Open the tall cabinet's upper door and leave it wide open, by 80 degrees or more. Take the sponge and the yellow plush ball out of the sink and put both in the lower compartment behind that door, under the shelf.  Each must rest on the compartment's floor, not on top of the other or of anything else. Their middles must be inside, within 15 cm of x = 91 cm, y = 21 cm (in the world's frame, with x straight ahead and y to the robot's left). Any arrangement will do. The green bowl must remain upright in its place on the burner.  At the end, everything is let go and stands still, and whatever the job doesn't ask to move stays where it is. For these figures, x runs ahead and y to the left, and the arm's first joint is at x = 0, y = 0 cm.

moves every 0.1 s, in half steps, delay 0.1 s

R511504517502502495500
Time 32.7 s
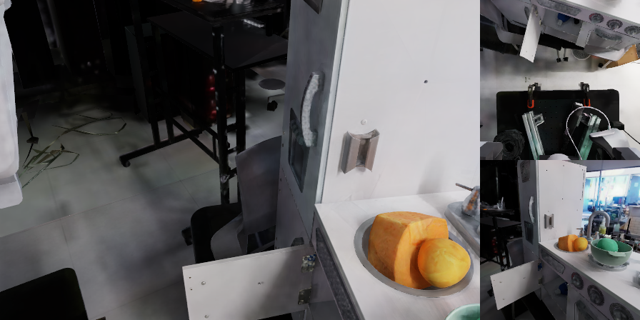C535 R458541311498600501541502409079e349479262

R523508533503502489500
R543518567507504480500
R558530594509508475500
R574542624512510468500
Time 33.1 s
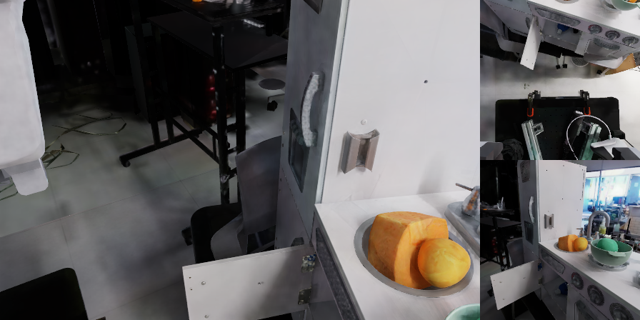C535 R463541318507600504541500409079e352477264

R582550640515512465500
R589554647516512462500
R593556650516512462500
R595554646515512460500
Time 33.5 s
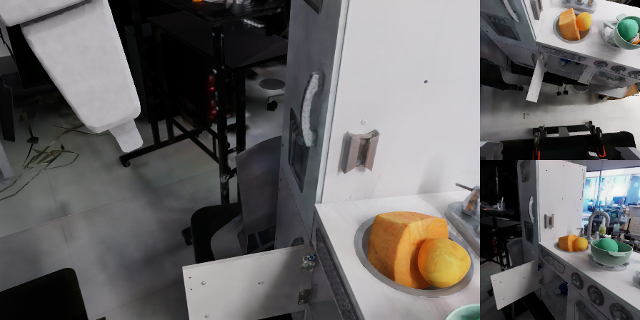C535 R474546336525596510537500407079e361473271

R600550643514512458500
R599544633514512463500
R594540624513512466500
R582534606513510473500
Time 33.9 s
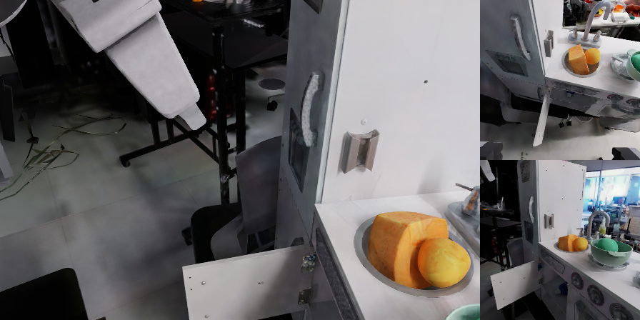C535 R487552357547587514532498405079e376470282

R572526591513508477500
R555518568510506485500
R542512552510504490500
R527506533508502493500
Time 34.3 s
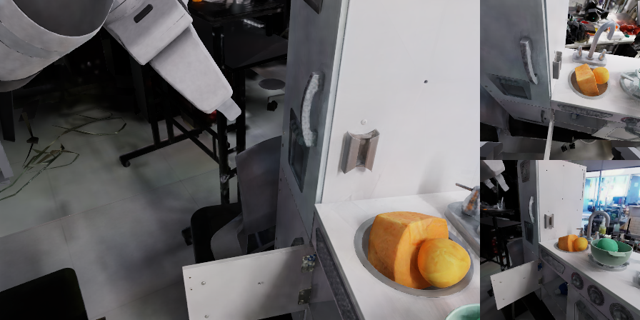C535 R496556370558580515528498404079e390471289

R516502521505502497500
R508502511
R506500506
R504502503
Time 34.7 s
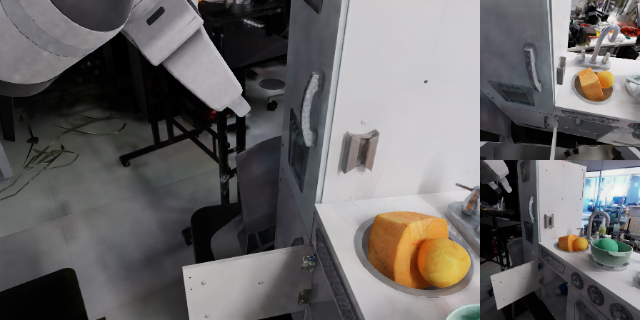C535 R498556372558580516527500404079e394471290

hold
hold
hold
hold
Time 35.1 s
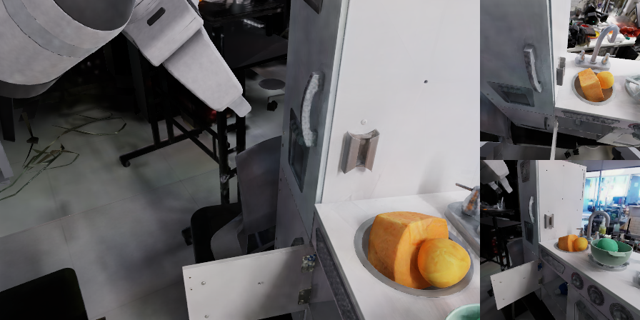C535 R498557372559579516527500404079e394472290

hold
hold
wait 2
R513510516501502497494
R526520531502506495494
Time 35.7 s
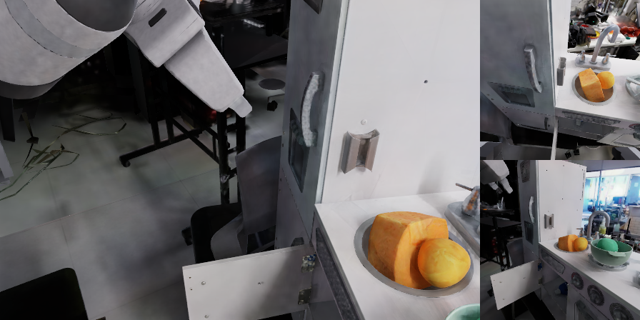C535 R499557372559579516527500404077e396472291

R551542565501514490489
R575560589502520487492
R591570605502522487489
R599574615505524488496
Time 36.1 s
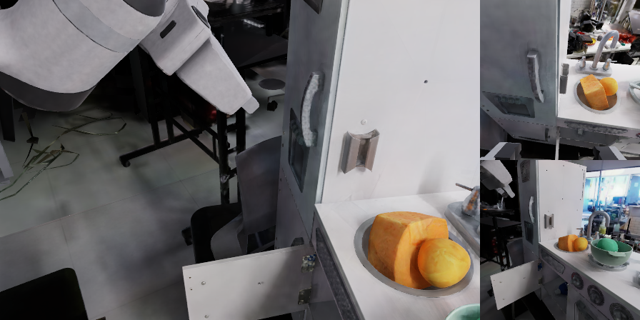C535 R504561379565575514522499402054e406475293

R599568594502518492489
R597562570502514495489
R585546543500508496496
R572532524498506496495
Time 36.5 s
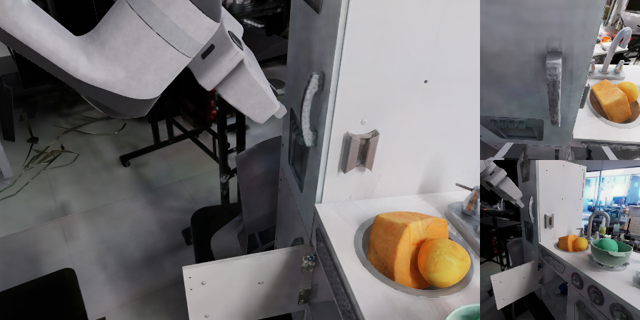C535 R518571392569572511514502401038e425485299

R556520515496504497494
R543514513496504497500
R526508511494502497492
R514506508494502497500
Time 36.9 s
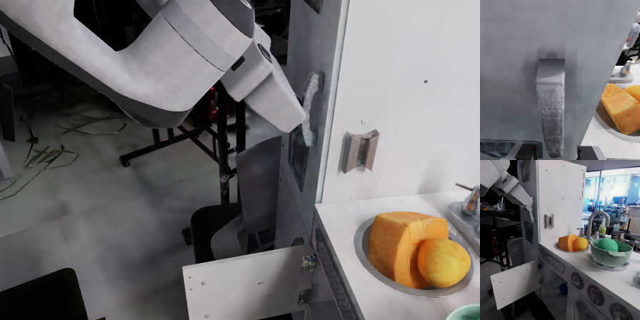C535 R524574393569571511512503401028e431490301

R506504506492500498495
R502502504492500498495
R503502501492502498495
R503502501492502498500
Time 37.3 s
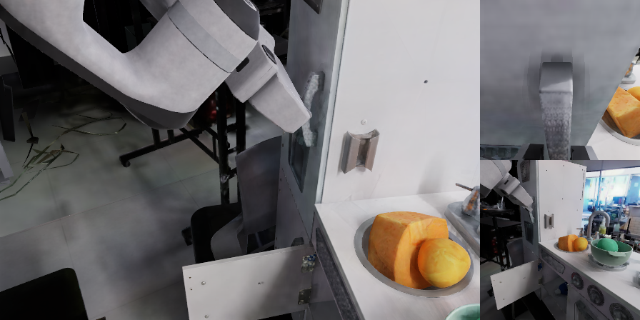C535 R526574394569571511512503401019e432491302

R501502502492500498494
hold
R501502502498498501495
R499502503500498500495
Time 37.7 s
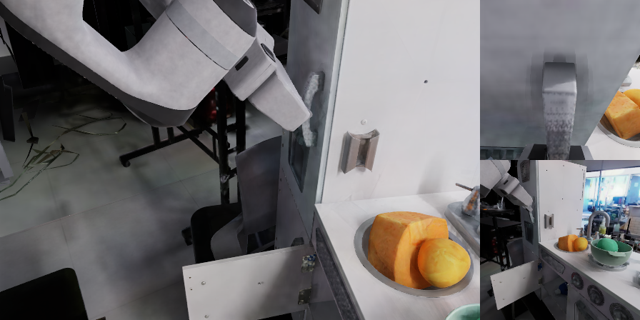C535 R526575394571570508511499401012e431491303

hold
hold
hold
R499502503501498502504
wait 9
R480500504501508502500
R463500507501518502500
R431500512501534502500
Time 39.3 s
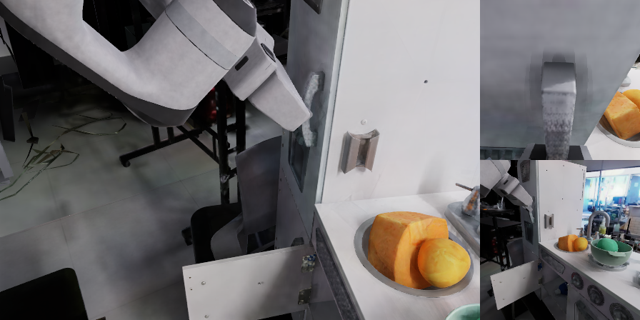C535 R526575394571570507510499401012e431491303

R404500516504546503500
R384500524505552502500
R374500532505554502500
R374500541507554501500
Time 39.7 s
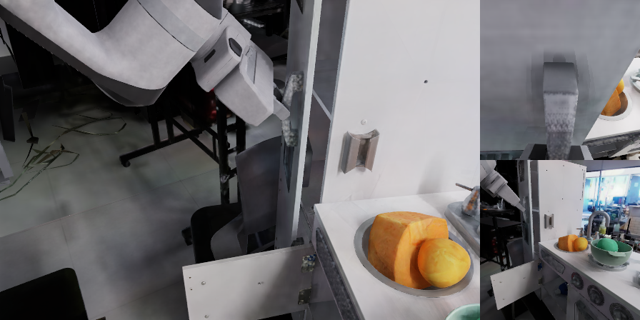C535 R514575395570570487485497401013e426489308

R380500547508552502500
R393500554508554502500
R407500555507556501500
R425500550505554502500
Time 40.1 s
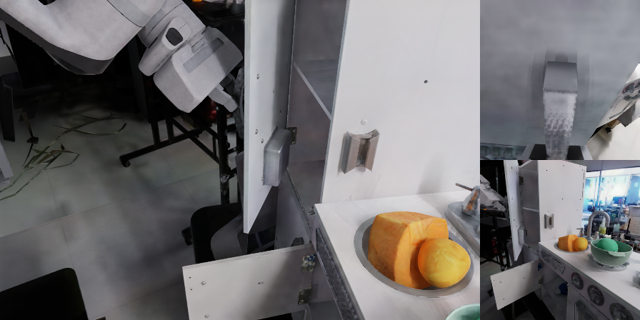C535 R498574402566570473464498407012e420490315

R435500549504552500500
R452500537503542501500
R465500528502534499500
R482500512502524499500
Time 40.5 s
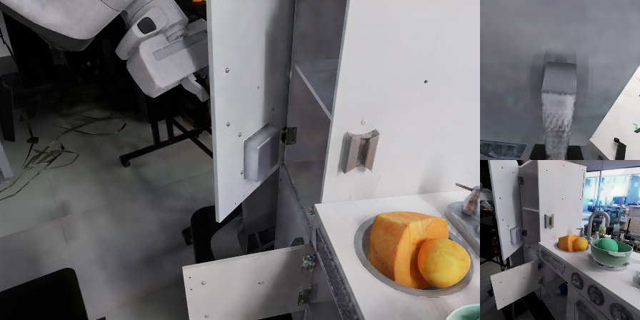C535 R488574410559571461446499416012e413494327

R494500501503516501500
R501500493503512501539
R504500491503510501539
R503500489503510501530
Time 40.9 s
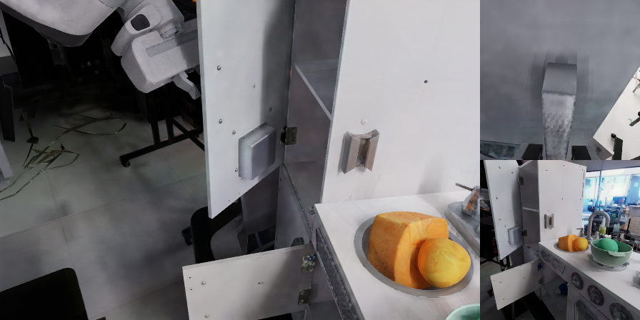C535 R486574412558570458441500419042e409496332

R501502490504510503508
R501504493503508501500
R498504496
R499502498
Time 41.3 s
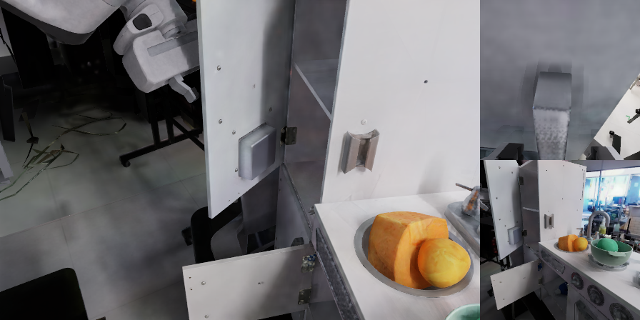C535 R487574411556571457438500421048e409496332

hold
hold
R481494508500492500500
R466490516500486500500
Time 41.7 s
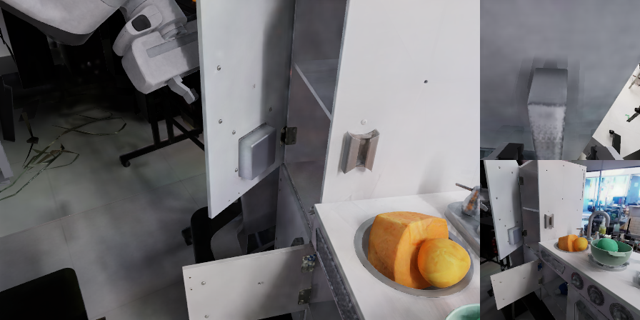C535 R486575411556571456438500422048e409496332

R447484515500474500500
R438478507500464500500
R439476467500450500500
R444474426498440501500
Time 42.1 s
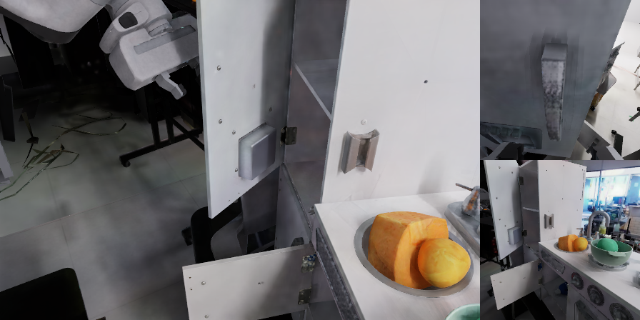C535 R479574415560571463447501415048e405492329

R443474378498428501500e437378341
R437474345498418501500e428376309
R441476332498418501500
R442480329497422504500
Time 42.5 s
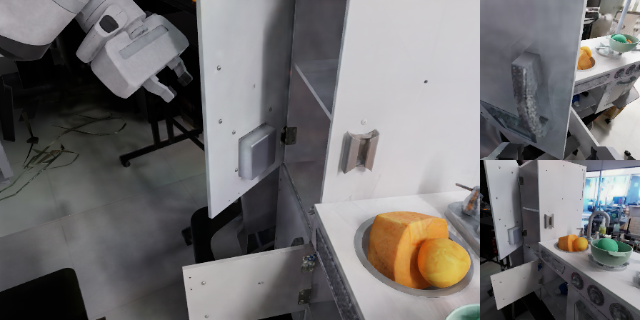C535 R476571403570570484476501403048e400481314

R472484335498432505510
R505486345498438505510
R549488351499444503515
R578490358499448503510
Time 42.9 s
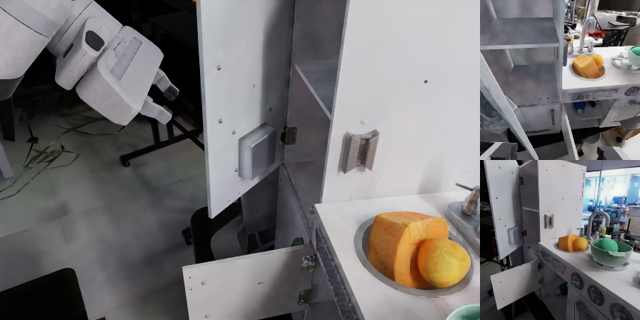C535 R477568385571570501501501400058e395473297

R587492371497452504515
R587492384496456502509
R577494429496458502511
R570496466498460501506
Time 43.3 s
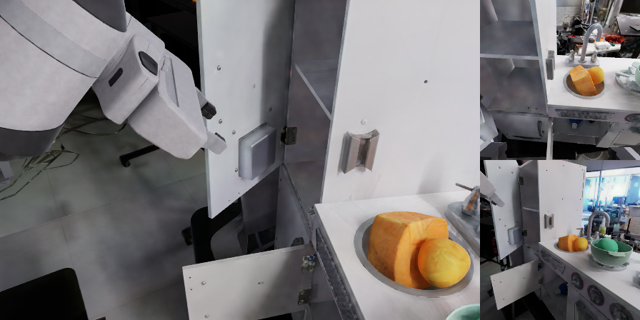C535 R494567366569571515519501402073e397472288

R567500527497462499505
R569506569497464499500
R565514595496468500500
R561518604496470502500
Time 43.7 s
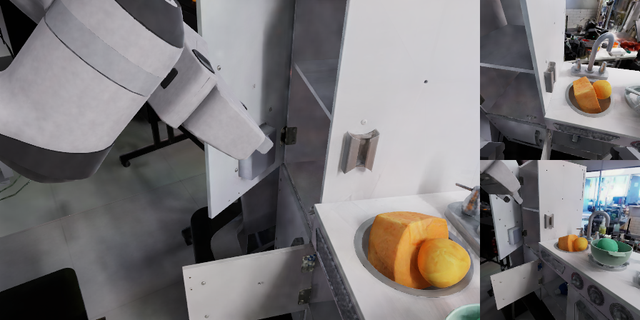C535 R506564366567570524532501405076e403474291

R538518591496476502500
R518514575498480501500
R492510552500484500500
R477504537500486500500
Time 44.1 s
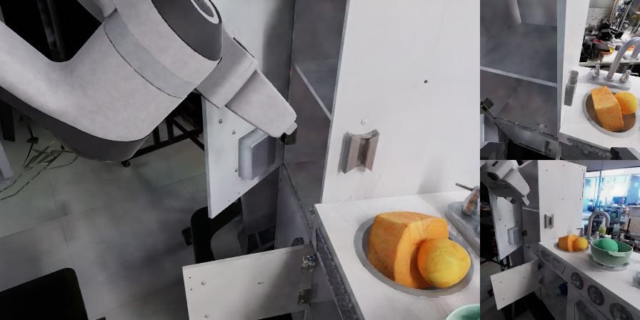C535 R512566379565571527539500408076e409478300

R465500528500488500500
R460500526500490500500
R455500527500492500500
R452500524500492500500
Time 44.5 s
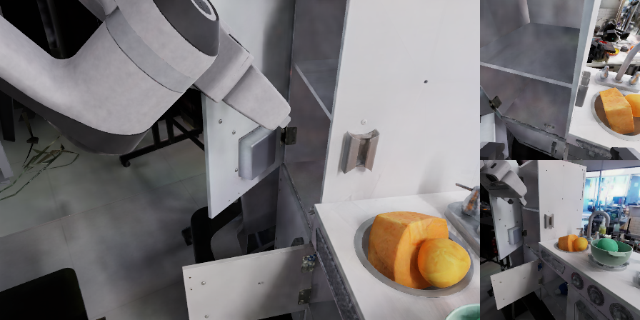C535 R509566384564571529541501409076e409478302

R448500526499494498500
R444500526
R437496534
R432494542
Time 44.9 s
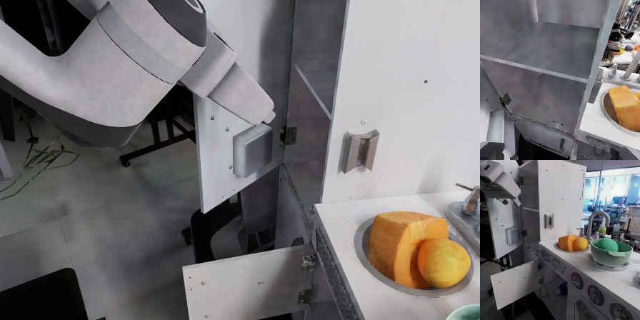C535 R505567388564571530542501409076e408478303

R430492547
R432492551
R438492554
R442492557
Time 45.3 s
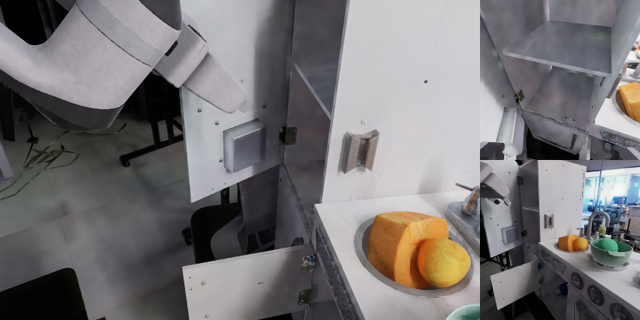C535 R497567396564571530542501409076e406478305

R447494558
R452498562
R458502569
R464506572
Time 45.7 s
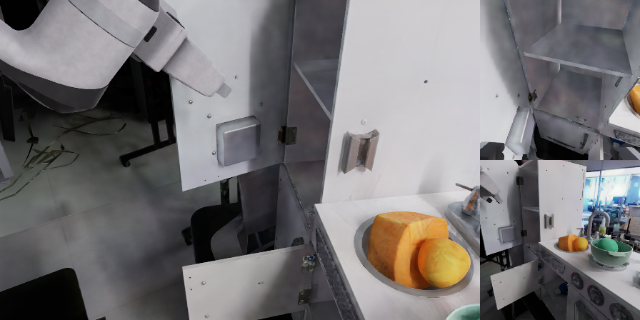C535 R489565406564570530543500410076e404479308

R469508576
R474508578
R480506568
R486506558
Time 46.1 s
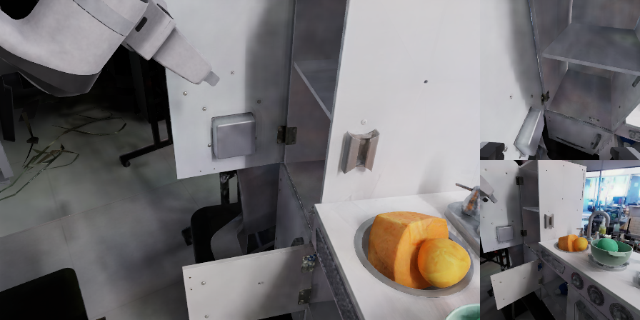C535 R486566416564570530542501409076e404480312

R490506537
R494504519496494500500
R495504507496494500500
R495502503496494500500
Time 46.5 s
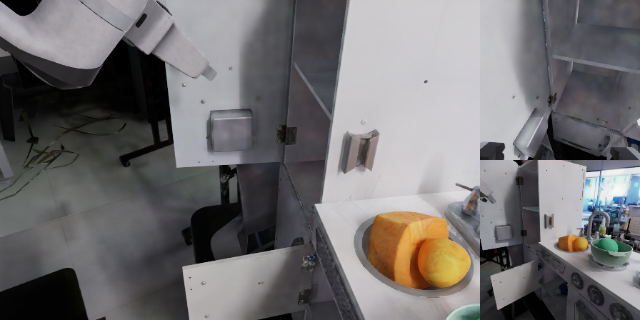C535 R485566422564570530541502409076e405482315

R494502501496494500500
R493502499496494500500
R493502499
R495502498
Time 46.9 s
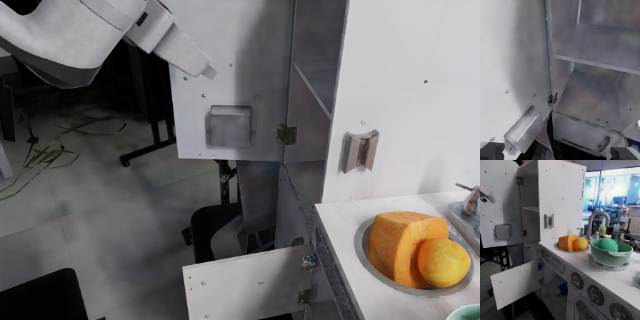C535 R484566422564571531543500410076e405482316

R498502496
R500502496
R500502496
R498502496
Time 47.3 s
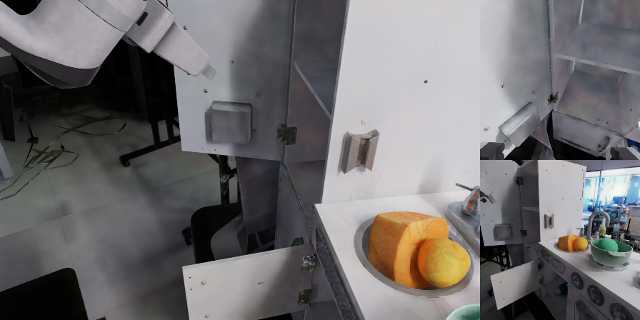C535 R485566422564571531544500410076e405483315

R496502497
R496502497
R496502497
hold
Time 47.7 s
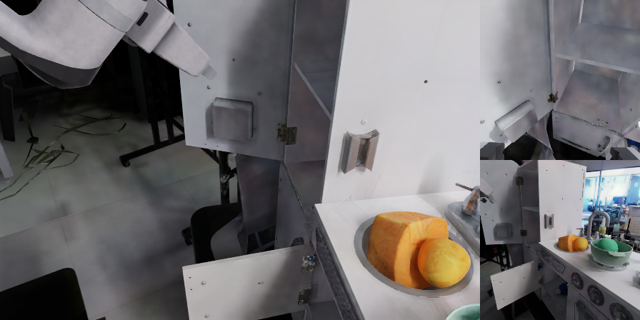C535 R484567422563571531544500410076e406483315

hold
hold
hold
hold
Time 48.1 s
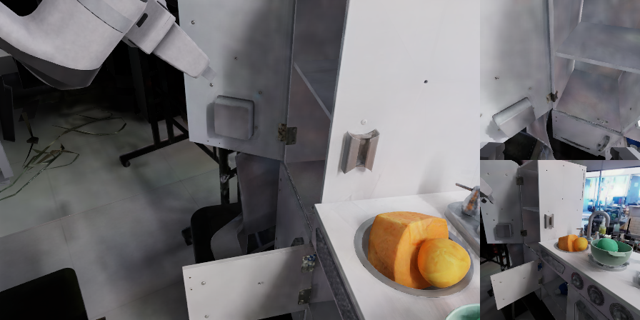C535 R484567422563571530544499410076e406483315

hold
hold
hold
hold
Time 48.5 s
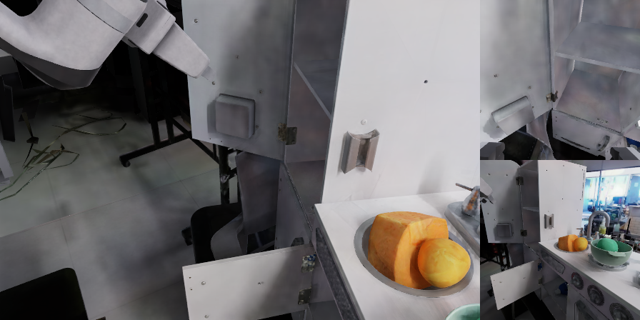C535 R484567422563571530544499410076e406483315

hold
hold
hold
hold
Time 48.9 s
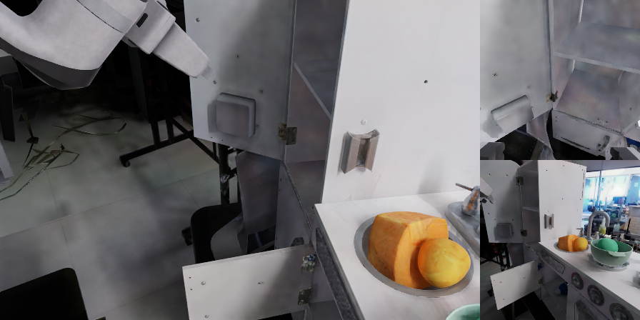C535 R484567422563571530544499410076e406482315

hold
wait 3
R508500485504508503500
R515500469507516505500
R533500434514532508500
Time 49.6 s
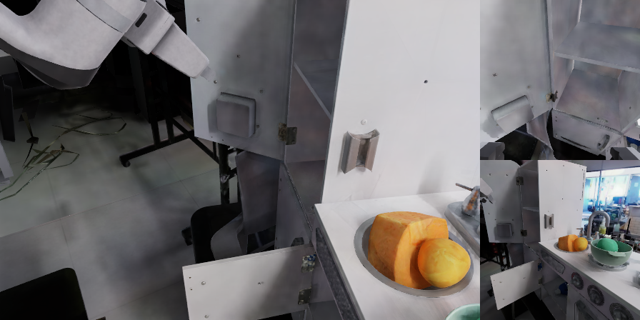C535 R484567421563571530541502409076e405482314

R546500405517546511500
R559502375522558515500
R565500356526568518500
R567500346527574520500
